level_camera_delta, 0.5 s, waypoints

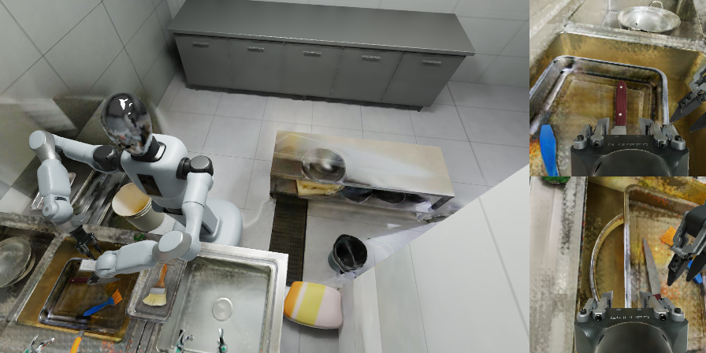R -837 1267 349, 25 86 -44, -10 -43 -90, 41. L -824 1250 248, -70 72 -1, -6 -4 100, 47. Camera 1266, 0 84 54, 100 0 0

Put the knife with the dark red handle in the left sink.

R499501500500500500499 L453574496500500500499
